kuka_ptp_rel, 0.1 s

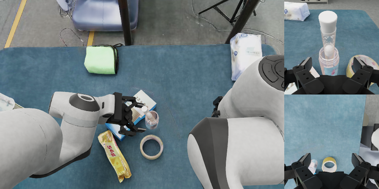R joints 0 -40 1 -153 -1 112 45, 330 -251 308, -2 -3 -100, -100 -1 2, 85. L joints -26 13 9 -140 -88 125 101, 431 -41 126, 0 -83 -55, -100 0 0, 85. Camera 207 -53 880, 39 2 -92, -2 -100 -3

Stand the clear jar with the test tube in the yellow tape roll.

L: PTP_REL {A1 -0.28, A2 0.69, A3 -0.43, A4 0.45, A5 -0.91, A6 0.50, A7 0.18}
